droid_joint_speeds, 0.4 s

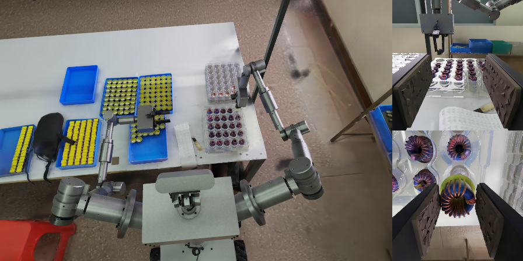R joints 149 -78 -93 -57 37 110 -68, 597 -326 122, 0 0 -100, 100 -5 0, 30. L joints 53 111 -110 -69 -85 84 82, 502 92 201, 0 -100 1, -100 0 0, 44. Camera -180 -25 1315, 46 -2 -89, -9 -100 -2

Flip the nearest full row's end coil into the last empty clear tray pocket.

[-0.04, 0.00, -0.02, 0.01, -0.01, -0.07, -0.02, 0.68, 0.00, 0.00, 0.00, 0.00, 0.00, 0.00, 0.00, 0.44]
